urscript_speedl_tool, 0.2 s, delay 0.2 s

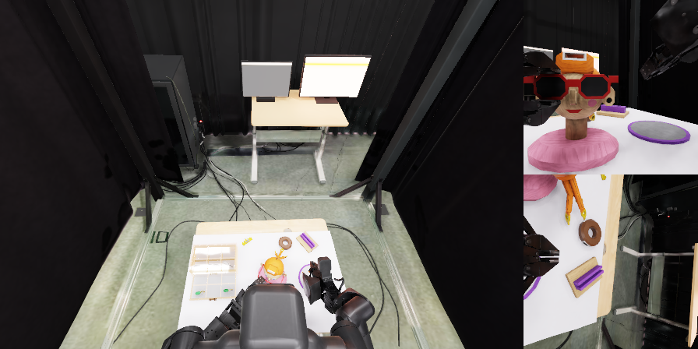R 262 1059 414, -11 57 82, 99 -3 15, 0. L 24 1094 354, 64 0 77, 0 100 0, 30. Camera 1211, 2 73 68, 100 -2 0

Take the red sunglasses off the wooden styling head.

speedl(in_tool([0.000, 0.000, 0.000, 0.00, 0.00, 0.00]), a=5) # right
rq_move(255) # right
speedl(in_tool([0.008, 0.002, -0.033, 0.00, 0.00, 0.00]), a=5) # left
rq_move(206) # left
